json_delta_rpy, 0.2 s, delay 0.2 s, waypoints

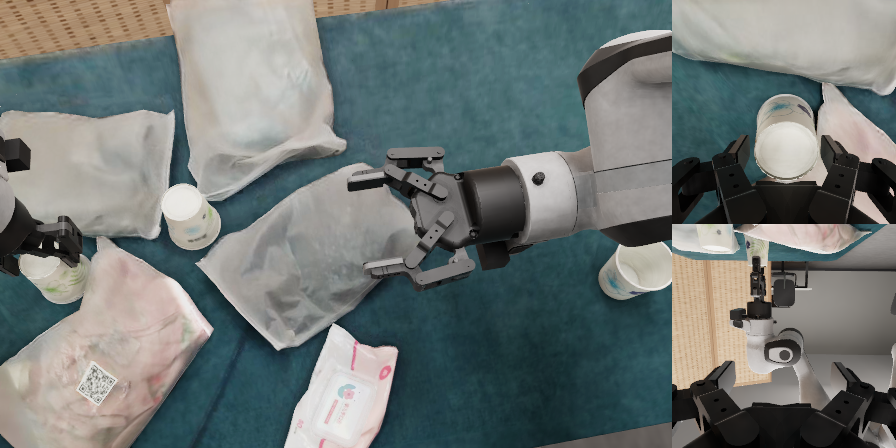R 417 -62 228, -2 100 0, -100 -2 0, 85. L 489 323 75, 0 0 -100, 2 -100 0, 63. Camera 194 -3 783, 38 -6 -92, -15 -99 0

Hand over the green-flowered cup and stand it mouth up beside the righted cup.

{"right": {"position": {"x": -0.8, "y": 0.0, "z": 0.3}}, "left": {"position": {"x": 0.0, "y": 0.0, "z": -8.0}, "rotation": {"roll": -0.4, "pitch": 0.0, "yaw": 0.0}, "grip": 0.65}}
